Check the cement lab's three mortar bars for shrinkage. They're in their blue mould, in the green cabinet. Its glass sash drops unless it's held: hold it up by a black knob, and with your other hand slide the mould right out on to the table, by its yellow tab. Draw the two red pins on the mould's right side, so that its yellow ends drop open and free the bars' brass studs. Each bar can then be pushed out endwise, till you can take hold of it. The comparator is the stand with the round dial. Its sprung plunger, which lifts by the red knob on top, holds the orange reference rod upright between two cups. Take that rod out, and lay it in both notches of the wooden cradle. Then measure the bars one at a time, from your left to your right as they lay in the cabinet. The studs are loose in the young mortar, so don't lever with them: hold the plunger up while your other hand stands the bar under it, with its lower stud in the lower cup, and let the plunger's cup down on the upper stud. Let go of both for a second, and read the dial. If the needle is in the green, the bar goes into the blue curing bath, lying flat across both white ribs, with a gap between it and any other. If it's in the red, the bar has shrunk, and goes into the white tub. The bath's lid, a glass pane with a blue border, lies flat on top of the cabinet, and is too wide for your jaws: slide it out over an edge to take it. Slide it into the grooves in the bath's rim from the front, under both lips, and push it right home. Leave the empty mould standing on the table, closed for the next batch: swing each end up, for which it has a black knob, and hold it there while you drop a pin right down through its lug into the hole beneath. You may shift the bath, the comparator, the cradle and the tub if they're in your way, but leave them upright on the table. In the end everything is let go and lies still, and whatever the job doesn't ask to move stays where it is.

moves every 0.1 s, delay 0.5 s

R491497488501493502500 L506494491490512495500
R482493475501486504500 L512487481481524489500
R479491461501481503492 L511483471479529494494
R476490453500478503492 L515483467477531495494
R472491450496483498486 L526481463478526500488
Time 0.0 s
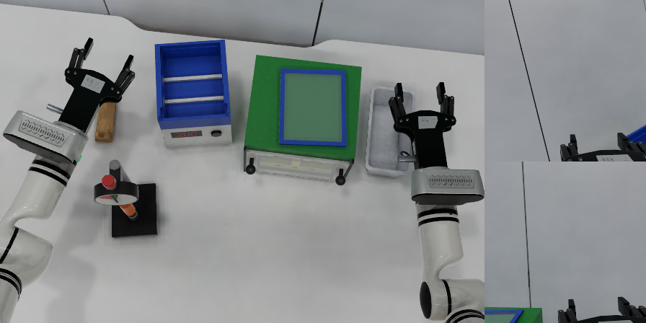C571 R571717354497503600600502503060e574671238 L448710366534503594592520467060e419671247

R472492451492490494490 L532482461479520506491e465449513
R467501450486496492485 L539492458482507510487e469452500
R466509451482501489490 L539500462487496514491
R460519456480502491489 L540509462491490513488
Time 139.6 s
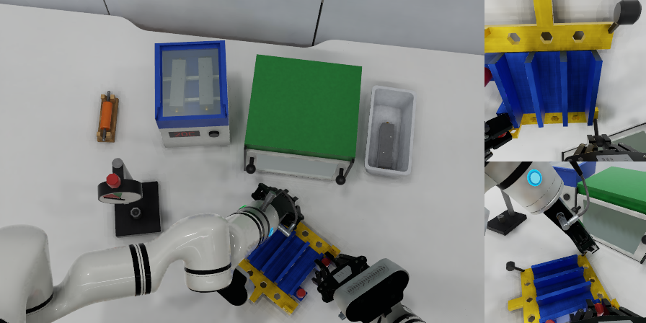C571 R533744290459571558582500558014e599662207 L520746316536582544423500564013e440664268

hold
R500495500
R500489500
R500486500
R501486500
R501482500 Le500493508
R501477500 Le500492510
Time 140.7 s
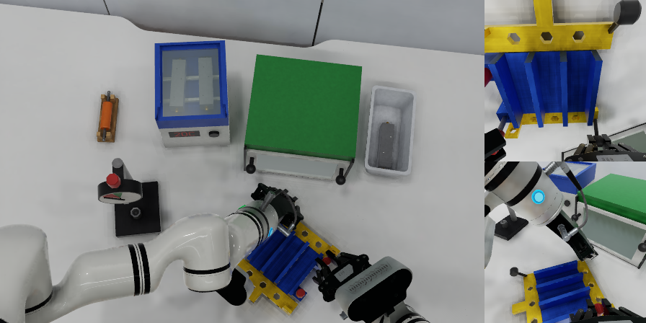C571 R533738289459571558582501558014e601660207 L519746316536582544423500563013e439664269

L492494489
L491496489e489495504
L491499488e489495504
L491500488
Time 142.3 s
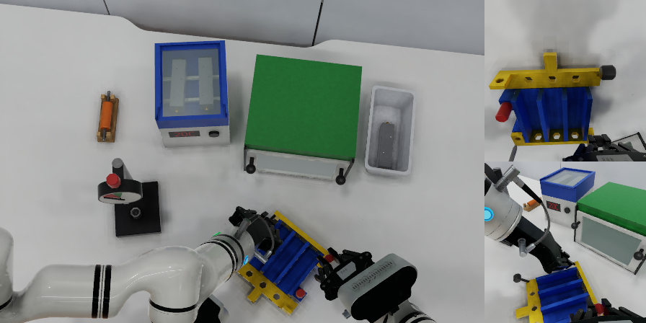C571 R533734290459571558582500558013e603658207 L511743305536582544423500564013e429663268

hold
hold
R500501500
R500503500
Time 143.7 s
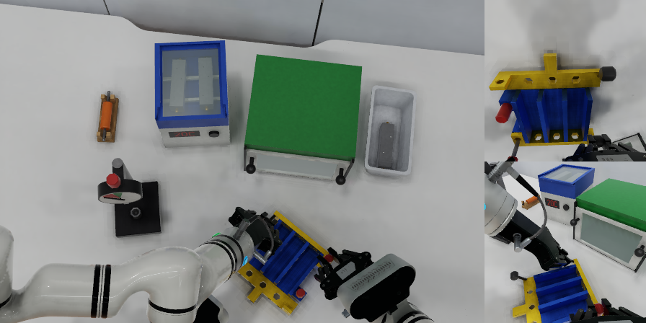C571 R533737290459570558582500558013e601660208 L511743305537582544423500564013e429663268

R500501500500500499508
hold
hold
hold
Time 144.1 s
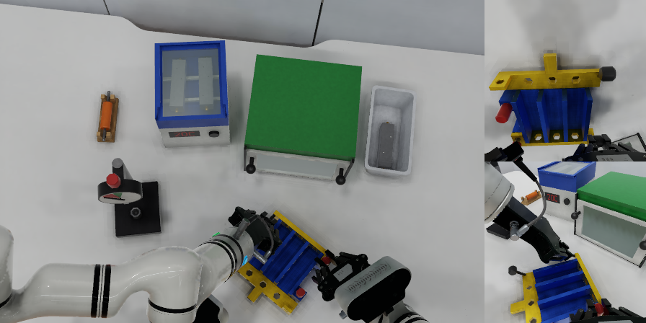C571 R533742290459570558582501558015e600661208 L511743305536582544423500564013e429662269

L500500499500500500514
L500500499500500500512
L500500499500500500509
L502499501
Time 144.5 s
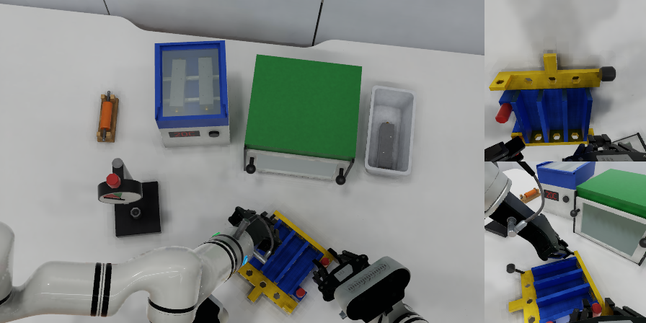C571 R533742290459571558582500558023e600661208 L511743305537582544423500564013e429662269

L502499501
L502499501
L502499500
hold
hold
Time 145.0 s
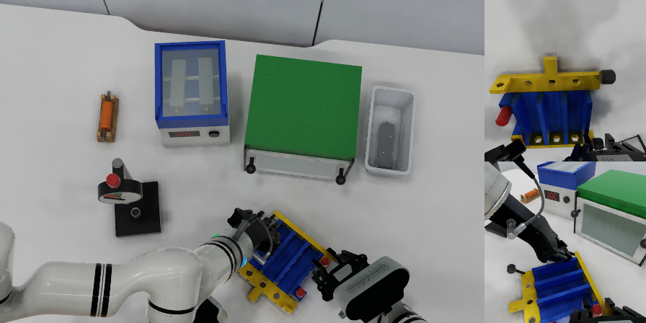C571 R533742290459571558582500558023e600661206 L511743305536582544423499564023e428661270

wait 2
R505489492 L496489495
R511479484 L492479490
R501486471 L481482479490503500500
R487498461 L473489469481506499500
R477505464 L468495470484503506500
R478507475 L467502470489499513500
R487505488 L476506472492498516500
R495502496 L482508478495497516500
L493505489498499509500
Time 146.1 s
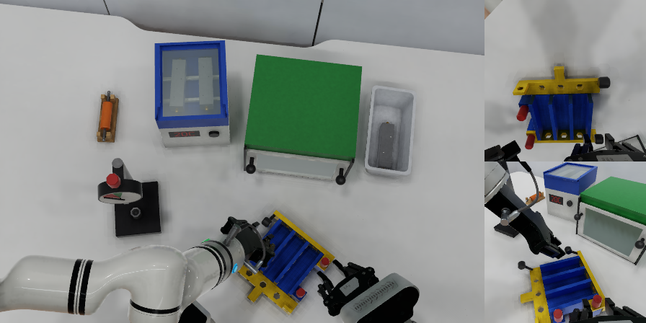C571 R532737280460571558581499558023e599659198 L505737295539587530427510567023e424657273

L499502495499501503500
hold
hold
hold
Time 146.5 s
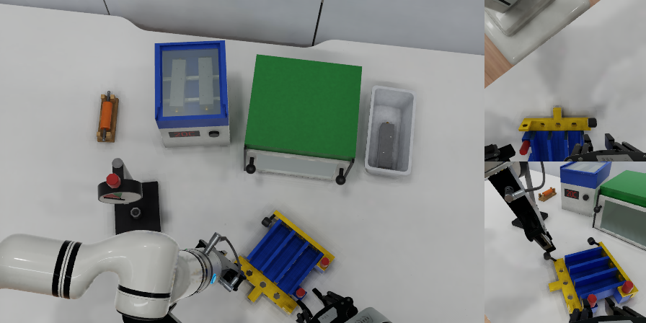C571 R526739274459571558582500558023e593661190 L493739286519596520423502563023e424652277

hold
hold
hold
hold
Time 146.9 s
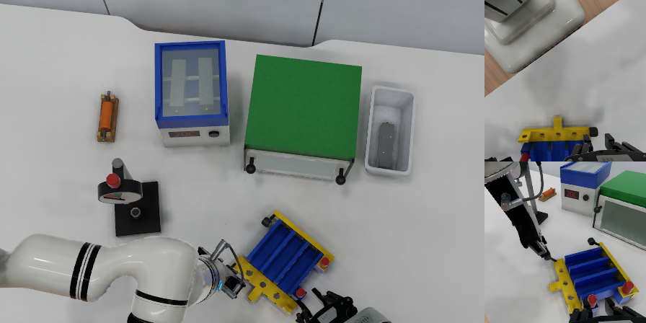C571 R526739274459571558582500558023e593662190 L493739284516597520423500564023e428653278

R497506504 L501507502
R494511508 L502514503
R491512511 L503518503
R490511512 L503518503
R493506508 L502511501
R496500503 L501504500
R498499501500499501477 L500500500500500500477
R499499501500499501477 L500500500501500500477
R500500500500500500489 L500500500501500500488
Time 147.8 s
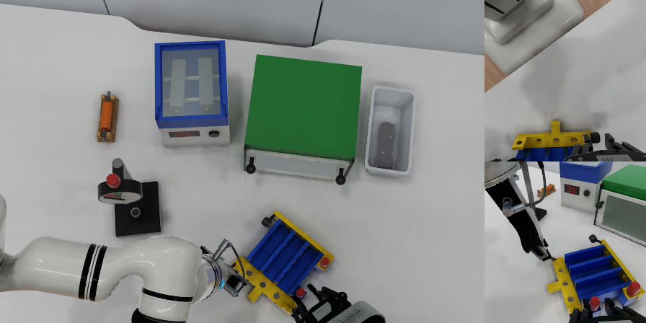C571 R524744277460571557582500558023e591665193 L494746286516597520423500564023e429654277

R500500500500500500488 L500500500500500500488
R500500500500500500488 L500500500500500500488
hold
hold
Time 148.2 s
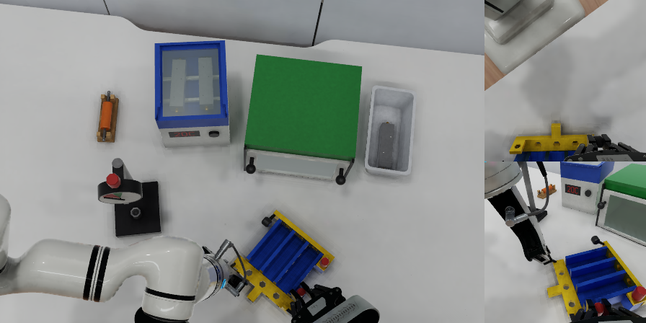C571 R523744278459571557581501558013e590666194 L494747286516597520423500564013e430655276

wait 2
R500495500
R500489500
R500486500
R500486500
R500482500
R500477500
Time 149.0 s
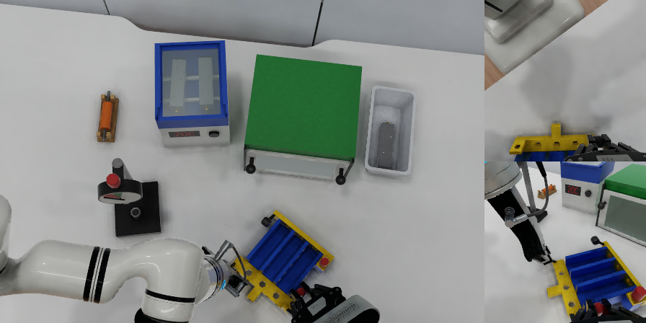C571 R523744278459571557581500558013e591665195 L494747286516597520423499564013e430655276

R500485501 L502495503
R500495501 L505491506
L507490509
L508491511
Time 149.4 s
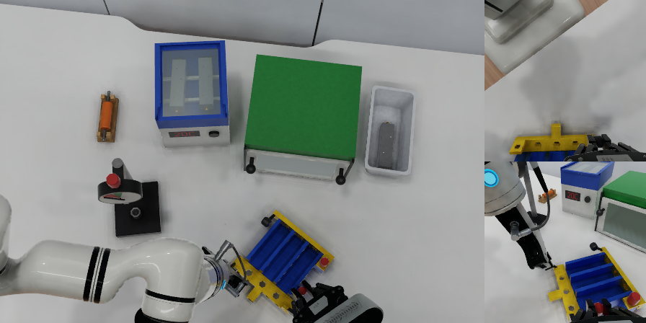C571 R523738278459571557581501558013e592664194 L494747286516597520423499564013e430655276

L509493512
L510495513
L510498513
L509500513
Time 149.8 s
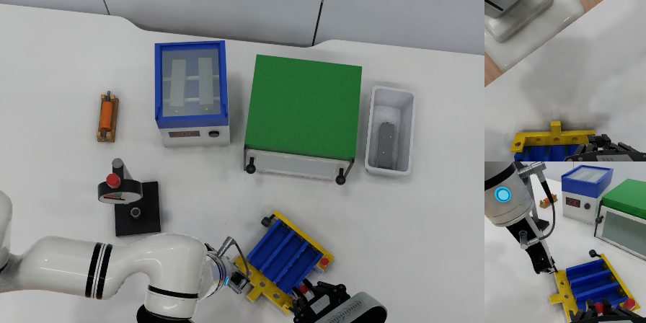C571 R523734278459571557581500558013e593663195 L496744288516597520423499564013e431654277

L508502510
L506503508
L505504506
L504503505
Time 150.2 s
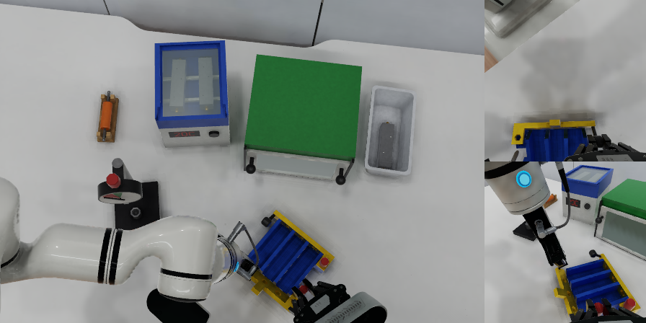C571 R523734278459571557581500558013e593663195 L500742293516597520423499564013e434652279

L502502502
hold
hold
hold
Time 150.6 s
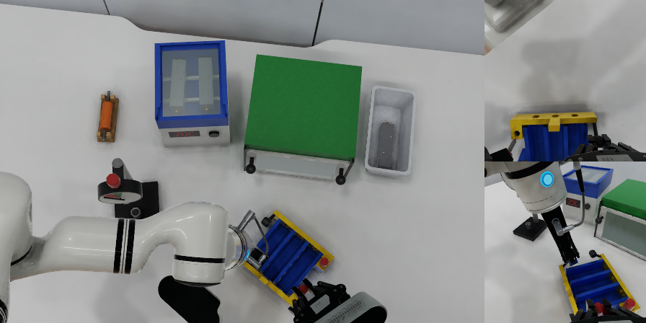C571 R523734278459571557581500558013e593663195 L503743296516597520423499564013e437652280

R500501500
R500503500
R500504500
R500504499
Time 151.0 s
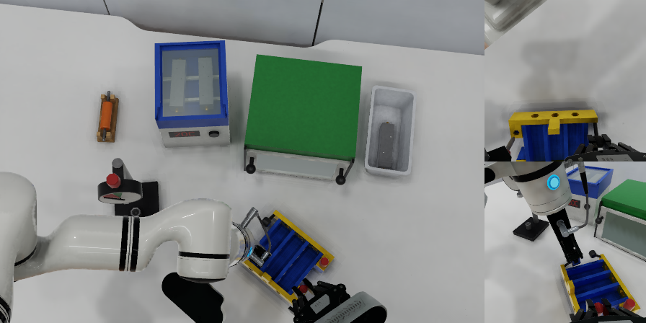C571 R523734278459571557581500558013e593663195 L503743297516597520423499564013e438652280

R499506499
R499509499
R499511499
R500511499
R499513499
R499515498
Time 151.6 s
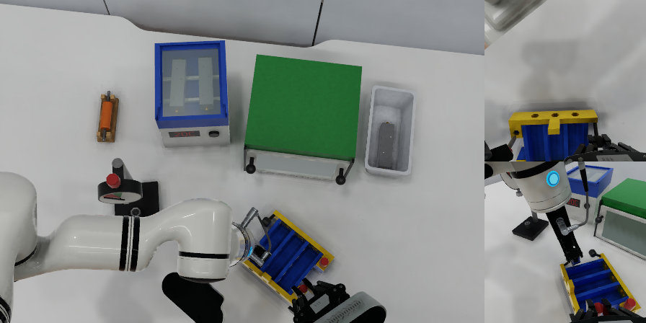C571 R523736278459571558582500558013e593664194 L503743297516597520423499564013e438652280

R499509498500500500514
R499503498500500500512
R499501499500500500509
hold
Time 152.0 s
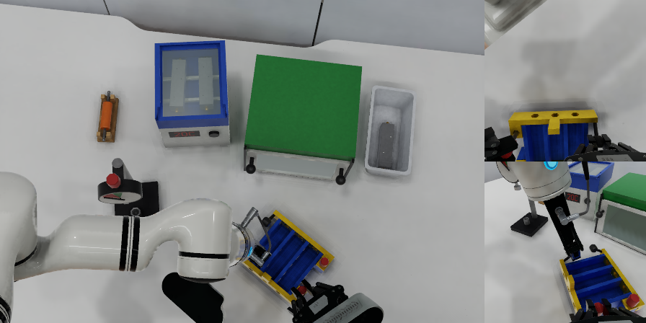C571 R523740278459571558582500558013e592665194 L503743297516597520423499564013e438652280

hold
hold
hold
L500500500500500500514
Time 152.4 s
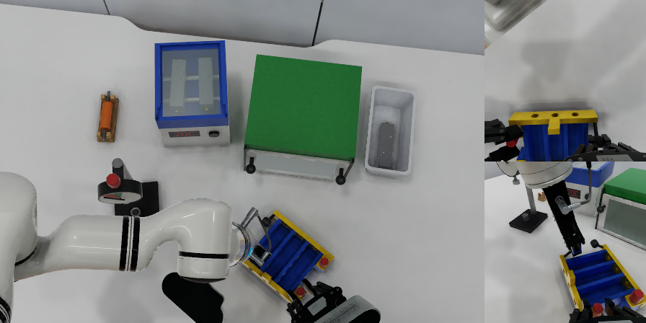C571 R522742278459570558582500558023e590665194 L503743297516597520423499564013e438652280

L500500500500500500512
L500500500500500500509
hold
hold
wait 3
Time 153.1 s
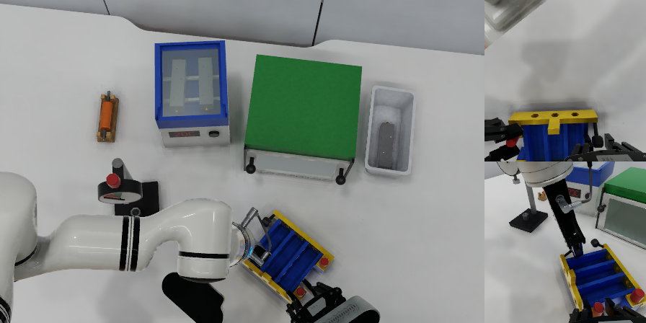C571 R522742278459571558582500558023e591665193 L503744297516597520423499564023e438651280

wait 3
R506489493 L498486497
R512479486 L496471495
R515481487500500500508 L493471497500500500509
R514488491499500499508 L490478500500500500509
R512491495499500499517 L489484500500500500518
R512492497500500500513 L489486501500499500514
R512494498500500500521 L488487500500499500521
R512494498500500500515 L488487501500500500515
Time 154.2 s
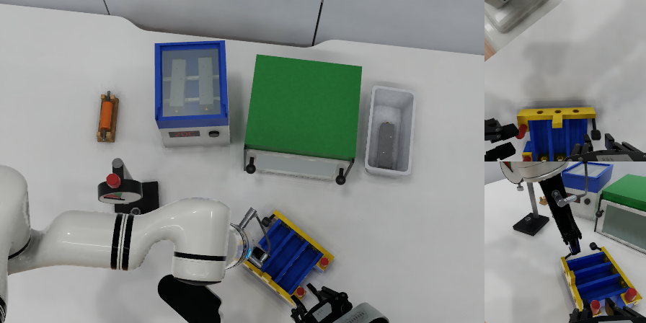C571 R525736274458570558581500558026e594661191 L502735295516597520423500564026e436649281

R513491498500500500512 L486485500500500501511
R516489497500501500505 L484482500
R511493498 L490488501
R505498498 L496496502
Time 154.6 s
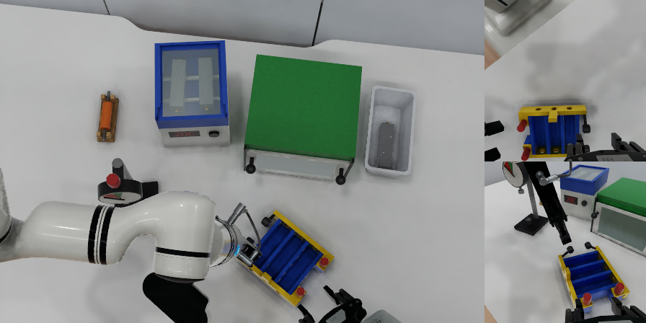C571 R529733272458570557581500558048e598656189 L498729295517597520423500564048e432645283

hold
hold
hold
hold
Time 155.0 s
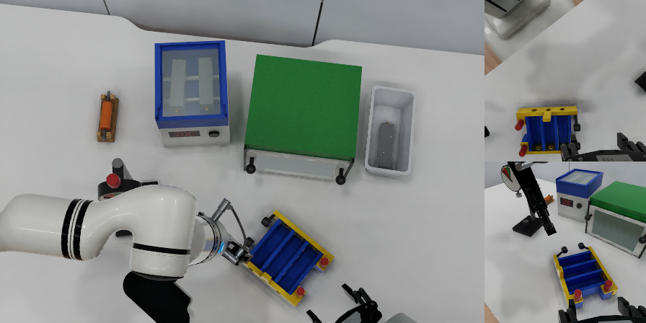C571 R534730271459570558581500558059e601652188 L494723295516597520423500564058e428642284

hold
hold
hold
hold
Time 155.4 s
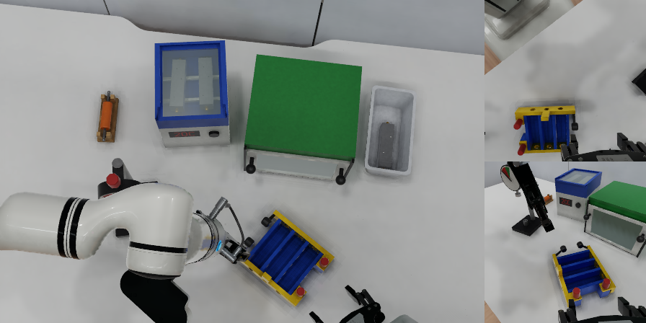C571 R534730271459570558582500558059e601651187 L493723295516597520423500564058e428642284

hold
hold
hold
hold
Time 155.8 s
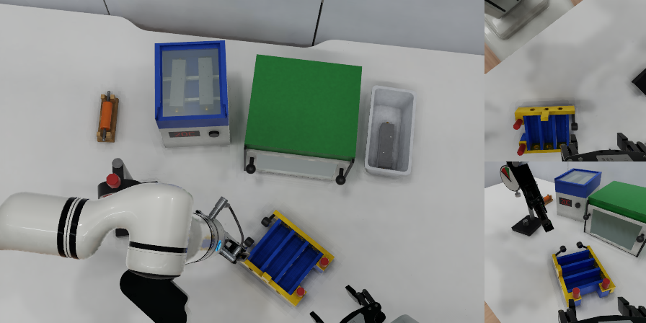C571 R534730271459570558582500558059e602651187 L493723295516597520423500564058e428642284

hold
hold
hold
hold
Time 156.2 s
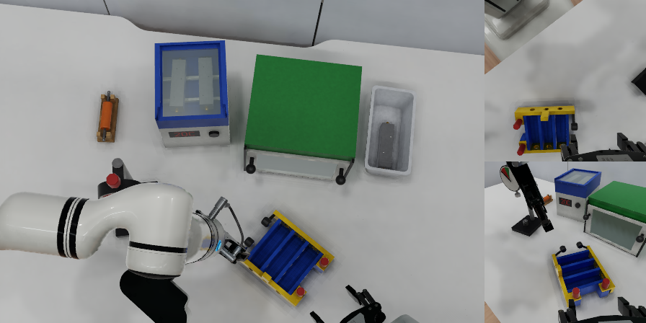C571 R534730271459570558582500558059e602651187 L493723295516597520423500564058e428642284

done
